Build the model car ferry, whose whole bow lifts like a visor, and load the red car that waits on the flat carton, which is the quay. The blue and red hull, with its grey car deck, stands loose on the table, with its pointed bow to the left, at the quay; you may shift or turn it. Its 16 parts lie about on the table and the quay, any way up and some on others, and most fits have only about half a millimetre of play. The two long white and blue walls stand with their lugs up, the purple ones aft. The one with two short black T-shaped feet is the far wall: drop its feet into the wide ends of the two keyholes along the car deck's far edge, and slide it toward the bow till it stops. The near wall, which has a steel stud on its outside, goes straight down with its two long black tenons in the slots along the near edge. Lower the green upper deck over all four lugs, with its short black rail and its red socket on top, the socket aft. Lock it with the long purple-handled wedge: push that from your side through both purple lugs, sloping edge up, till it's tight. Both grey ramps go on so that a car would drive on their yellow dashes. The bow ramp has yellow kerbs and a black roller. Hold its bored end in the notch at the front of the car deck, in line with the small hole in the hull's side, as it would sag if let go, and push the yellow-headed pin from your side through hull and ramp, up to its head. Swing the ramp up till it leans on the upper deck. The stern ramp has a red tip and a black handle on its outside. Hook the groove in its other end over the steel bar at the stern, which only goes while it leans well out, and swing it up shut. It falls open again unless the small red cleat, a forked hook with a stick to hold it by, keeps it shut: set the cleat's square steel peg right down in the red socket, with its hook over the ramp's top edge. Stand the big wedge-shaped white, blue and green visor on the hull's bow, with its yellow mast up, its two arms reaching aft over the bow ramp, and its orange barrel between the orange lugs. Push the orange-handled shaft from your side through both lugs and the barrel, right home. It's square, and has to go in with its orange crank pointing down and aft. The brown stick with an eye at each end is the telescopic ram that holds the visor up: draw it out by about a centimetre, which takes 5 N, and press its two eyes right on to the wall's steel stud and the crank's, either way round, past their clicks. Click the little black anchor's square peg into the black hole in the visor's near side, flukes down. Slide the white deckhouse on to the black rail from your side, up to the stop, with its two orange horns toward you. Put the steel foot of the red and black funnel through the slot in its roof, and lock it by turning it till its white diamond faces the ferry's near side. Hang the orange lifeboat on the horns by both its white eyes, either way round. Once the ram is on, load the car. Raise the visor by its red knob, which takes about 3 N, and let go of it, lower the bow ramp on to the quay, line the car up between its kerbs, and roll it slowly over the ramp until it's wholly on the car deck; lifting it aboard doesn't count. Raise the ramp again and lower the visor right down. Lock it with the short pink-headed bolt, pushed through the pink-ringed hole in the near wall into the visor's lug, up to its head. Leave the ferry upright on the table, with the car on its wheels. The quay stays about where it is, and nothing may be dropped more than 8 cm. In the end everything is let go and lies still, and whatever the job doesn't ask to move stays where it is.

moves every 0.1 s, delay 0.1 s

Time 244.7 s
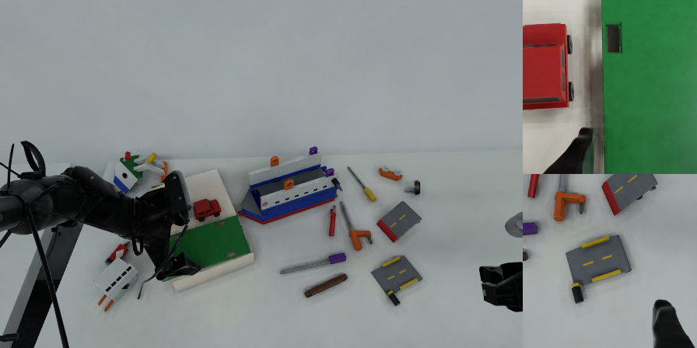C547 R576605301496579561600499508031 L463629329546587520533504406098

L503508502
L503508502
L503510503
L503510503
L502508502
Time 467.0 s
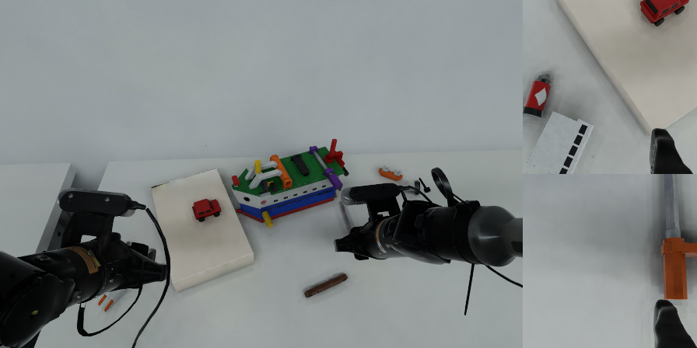C547 R543635331498589546599497510030 L449605310508579561599502484025

L484496480500498499500
L488497485
L491497488
L492497490500499499500
L493497491
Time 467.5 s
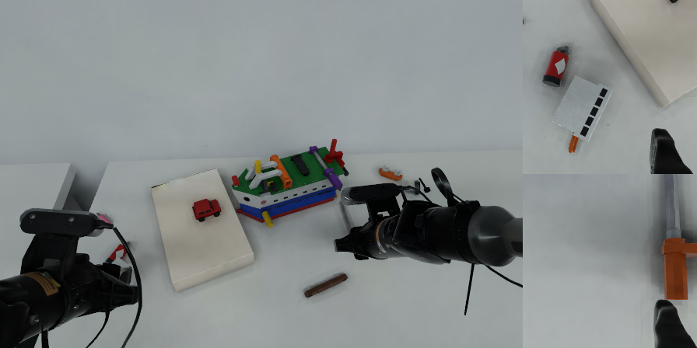C547 R543635331498589546599497510030 L444604303507579560599501486025

L494498492
L494498493
L495498493
L495497494501499499500
L497497496
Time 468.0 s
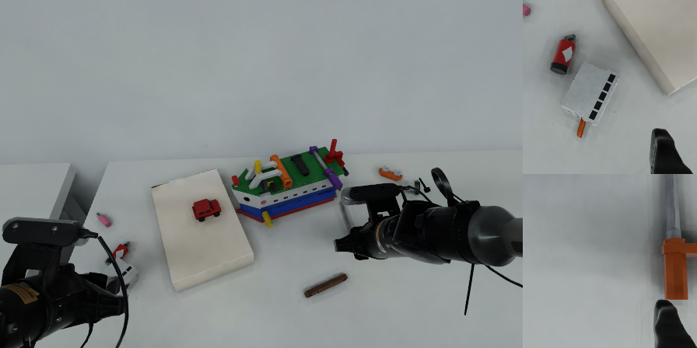C547 R543635331498589546599497510030 L441604300507580560599501487025

L498498498
L500498499
L500498500
L500498500
hold
hold
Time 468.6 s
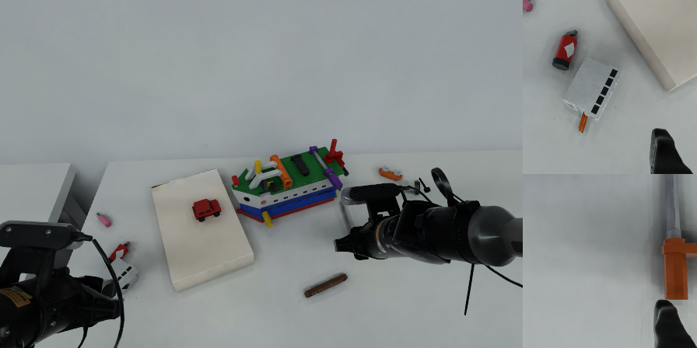C547 R543635331498589546599497510030 L441604299507580560599500487025

hold
hold
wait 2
R500507504
R500512507
R501513508
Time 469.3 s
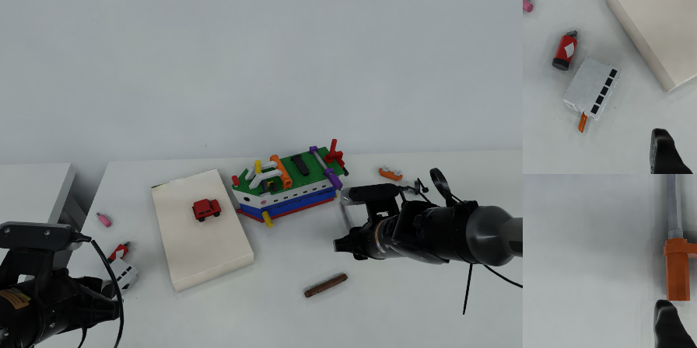C547 R543637332498589546599497510030 L441603299508580560599500487025

R501512508
R502510508
R503509508
R503505506
R503505505
